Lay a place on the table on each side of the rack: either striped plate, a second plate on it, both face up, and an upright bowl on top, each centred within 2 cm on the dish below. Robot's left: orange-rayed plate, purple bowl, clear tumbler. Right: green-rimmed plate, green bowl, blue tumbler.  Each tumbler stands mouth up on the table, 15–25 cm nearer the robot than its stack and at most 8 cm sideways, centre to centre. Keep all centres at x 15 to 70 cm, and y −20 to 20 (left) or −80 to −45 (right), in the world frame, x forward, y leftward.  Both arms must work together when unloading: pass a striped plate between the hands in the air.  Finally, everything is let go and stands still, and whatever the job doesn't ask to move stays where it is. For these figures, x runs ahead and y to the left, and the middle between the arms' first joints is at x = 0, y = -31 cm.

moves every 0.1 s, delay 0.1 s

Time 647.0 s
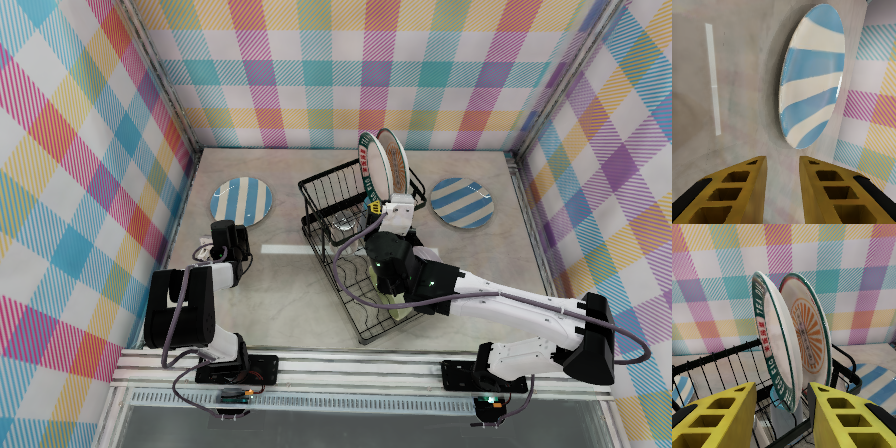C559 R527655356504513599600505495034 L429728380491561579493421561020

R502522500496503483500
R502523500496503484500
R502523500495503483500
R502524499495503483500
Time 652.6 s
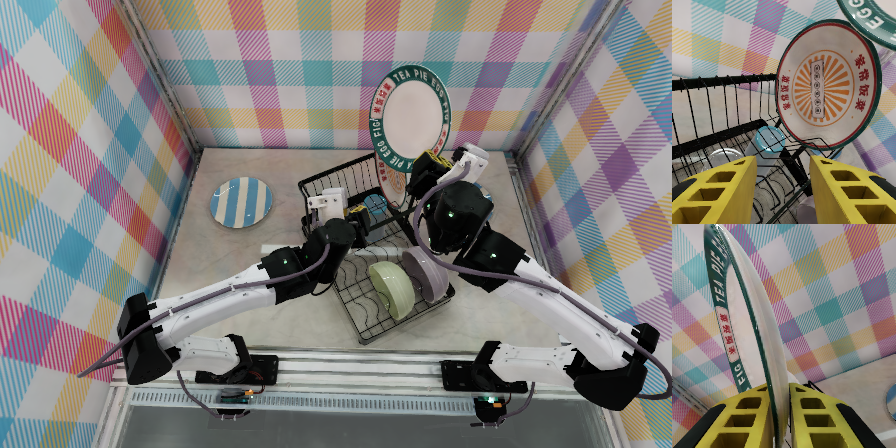C559 R553625364502501600583555498008 L516662357536528589591466474034

R565513493497501535494 L567491512518500523500
R558528500495504532493 L567495515518498522500
R544547512491504528493 L540490513514496515500
R533560521488504526493 L515482509511495507500
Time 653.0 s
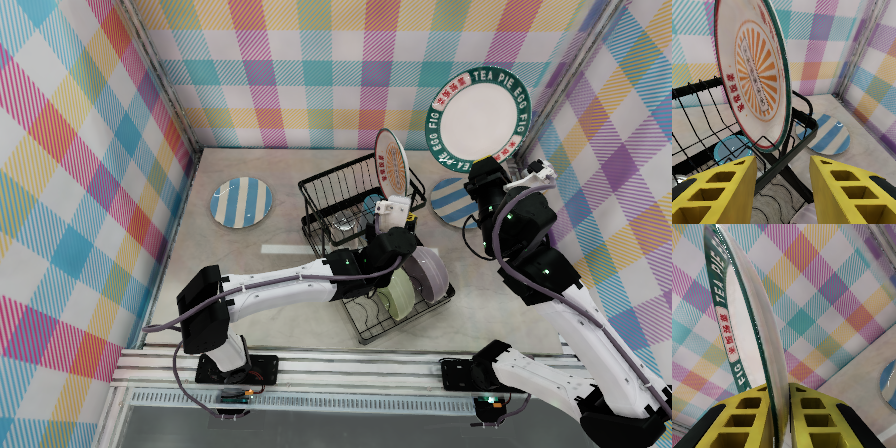C559 R578633364515508599563576484008 L541669359534525591594494466034

R523564526488503524493 L496473506508495501500
R518563529489503524493 L493470505506495497500
R515558531492503524493 L494474504505496497500
R514553531495503524493 L495476503504497497500
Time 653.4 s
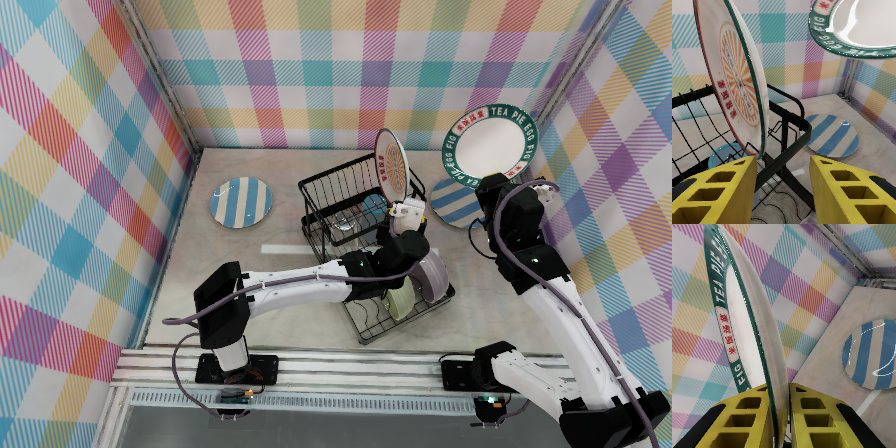C559 R588659372522531592546580462008 L541668359532522592595498468034

R515551530497504525493 L495477503504497497500
R514547531500504525493 L495478503503497498500
R512545534501504525493 L495478503503497498500
R511545537502503524493 L495478503503497498500
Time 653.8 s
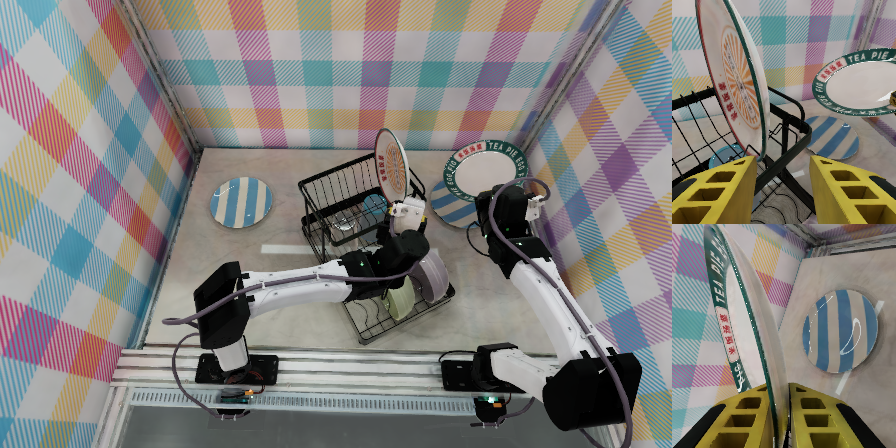C559 R596685378523552583526579444008 L541668359532521592595497468034

R508545539503503524493 L495479503503497498500
R507546539504502524493 L495480503503497498500
R505548537504502525493 L495480503503497498500
R505549536505502525493 L495480503503497498500
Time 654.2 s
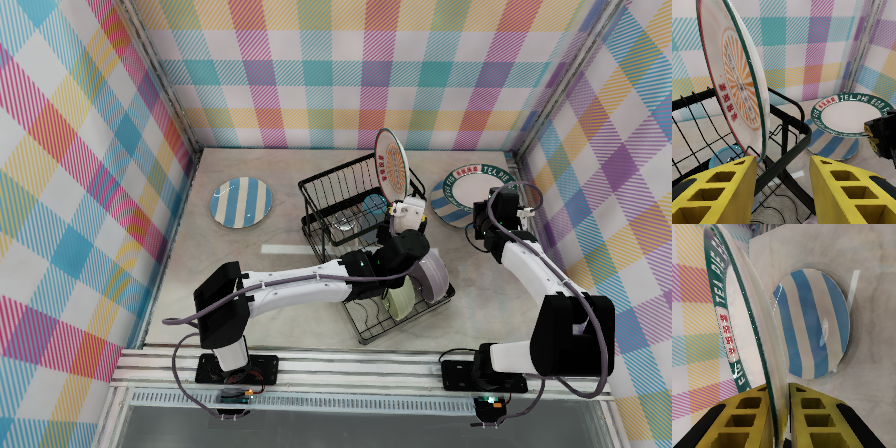C559 R601710386516566574505574433008 L541667359532521592595497468034

R501524529508501519493 L495480503503497498500
R497499522511499512493 L495480503503497498500
R495477518514498507493 L495482502503498498500
R496470518515498505493 L496488501
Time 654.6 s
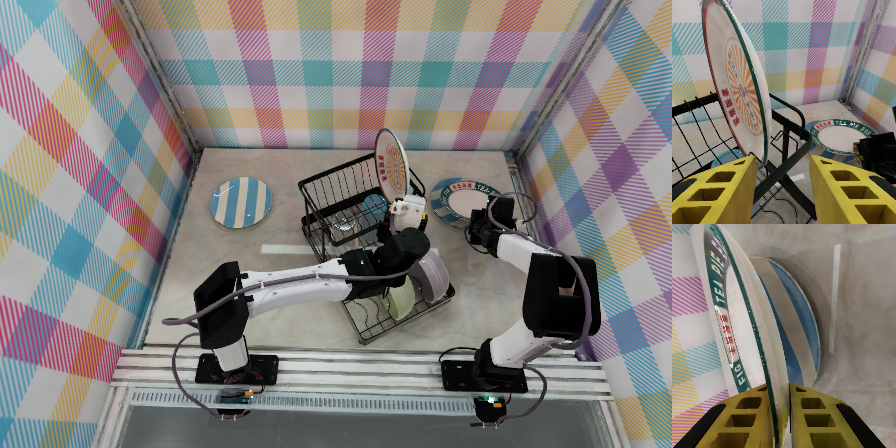C559 R602723389510570570493571430008 L541664360531519593595497469034

R497473515513498504493 L496493501
R497476513512499503493 L497493500
R498477512511499503493 L497493500
R498477512511499503493 L497493500
